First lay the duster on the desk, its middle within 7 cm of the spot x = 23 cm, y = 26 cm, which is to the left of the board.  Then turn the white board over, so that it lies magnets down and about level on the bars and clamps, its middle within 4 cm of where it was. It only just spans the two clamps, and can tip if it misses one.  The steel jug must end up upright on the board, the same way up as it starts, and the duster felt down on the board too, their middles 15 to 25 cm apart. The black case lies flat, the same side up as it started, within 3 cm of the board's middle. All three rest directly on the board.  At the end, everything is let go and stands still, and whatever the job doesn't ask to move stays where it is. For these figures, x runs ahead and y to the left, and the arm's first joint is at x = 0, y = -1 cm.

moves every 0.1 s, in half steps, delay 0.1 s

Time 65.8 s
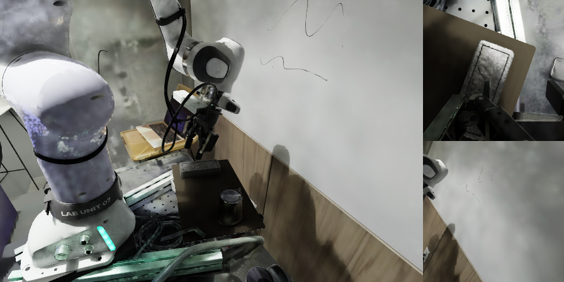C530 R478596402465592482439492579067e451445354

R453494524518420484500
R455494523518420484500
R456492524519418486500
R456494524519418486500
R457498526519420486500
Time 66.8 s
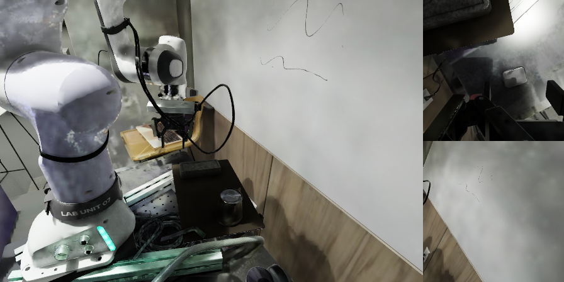C530 R461600417496599487400495494067e442444357

R482522509508460493500
R487520506506470494500
R488516503504476495500
R493510500502484496500
R495504496501490497500
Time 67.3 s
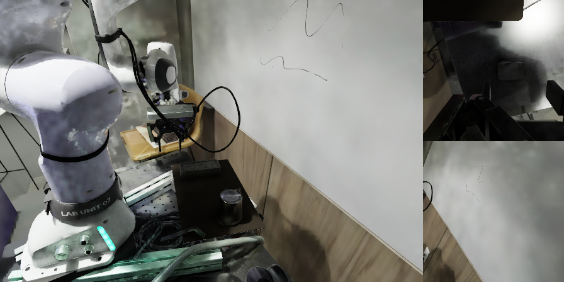C530 R459604420501600491403499474067e443445360

R497498495501492497500
R500496496501494497500
R500494496501494497500
R500494496501494497500
R499494494
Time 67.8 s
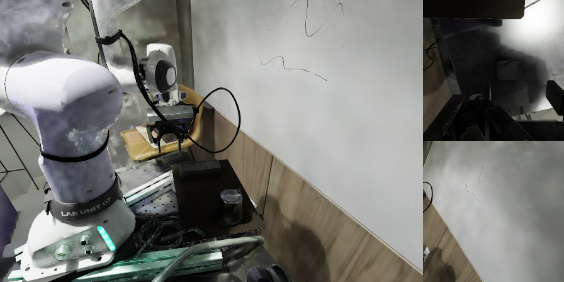C530 R458605420501600492404499472067e444445361

R499494494
R499494494
R499494494
R499494494
R499494494
R500494496
R501494495
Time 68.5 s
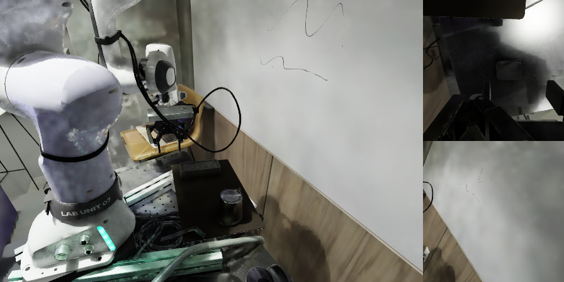C530 R458605420502600492405499470067e443445361

R502494496
R503494498
R503492498
R503492498
R503492498
R503492498
R503494498
R503494498
R503496498
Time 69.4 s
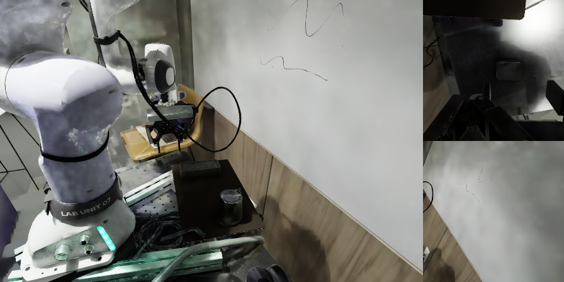C530 R458604419502600492405500469067e443445360

R503498498
R502498496
hold
R503510498
R503522498
R505544497
R503568498
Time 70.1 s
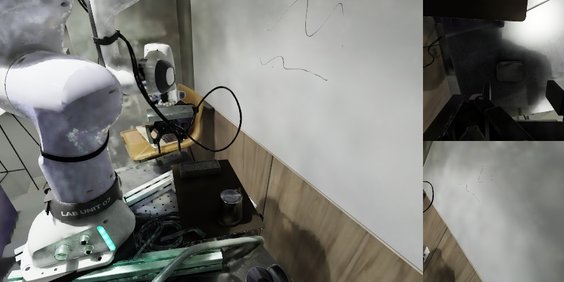C530 R458605419503600492405501468067e444445361

R502578499
R500580500
R501574506
R502566511
R504558514
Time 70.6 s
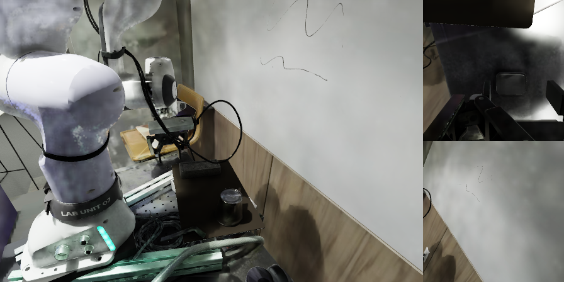C530 R458614417503600493405500468067e448450370

R506550513
R505540511
R506530510
R506522510
R505518509
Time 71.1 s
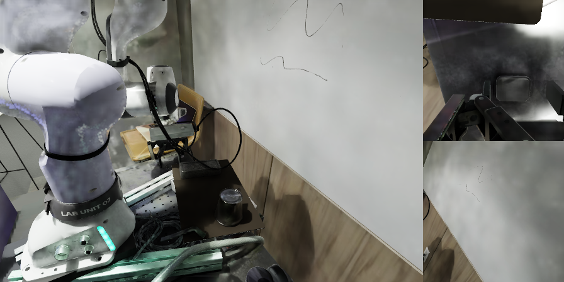C530 R458620418502600493405500468067e449453376

R507516508
R506514506
R506516506
R506516506
R506516506
R504516507
R504516507
R504514507
R503512505
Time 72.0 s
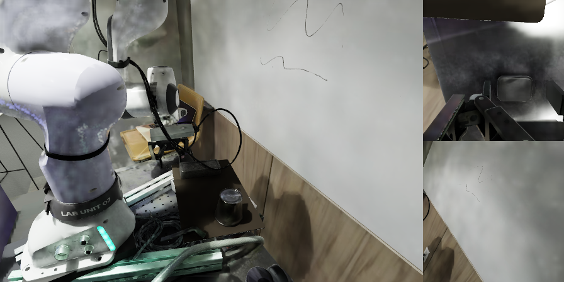C530 R458620418503600492405500469067e449454377

R503510505
R503510505
R503510505
R503510505
R503510505
R503510505
R504510502
R503508501
R501504502
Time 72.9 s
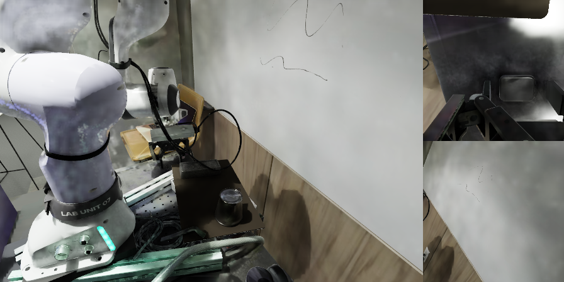C530 R459621419503600492405500470067e450455378

hold
hold
hold
R499500498500500500460
R499500498500500500460
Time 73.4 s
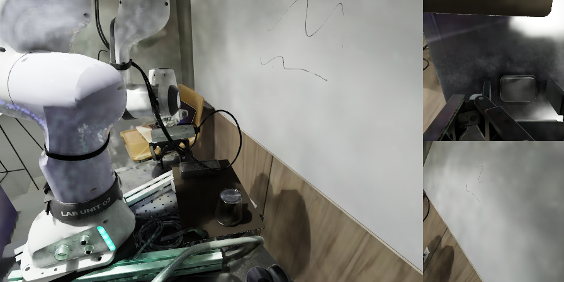C530 R459622419503600492405500470065e450455379

R499500498500500500460
R499500498500500500460
R501500497500500500460
R501500497500500500460
R501500497500500500460
